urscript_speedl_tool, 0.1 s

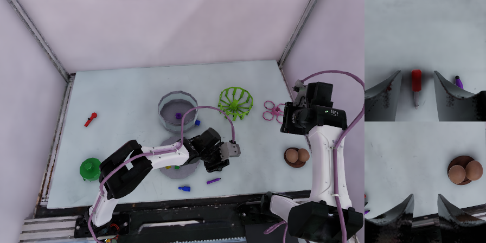R 364 708 368, 9 86 50, 99 0 -16, 28. L 144 902 307, 72 70 2, 7 -5 -100, 41. Camera 923, -1 87 49, 100 1 0

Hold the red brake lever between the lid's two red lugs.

speedl(in_tool([0.000, 0.000, 0.000, 0.00, 0.00, 0.00]), a=5) # right
rq_move(167) # right
speedl(in_tool([0.020, -0.003, -0.083, 0.00, 0.00, 0.00]), a=5) # left
rq_move(127) # left
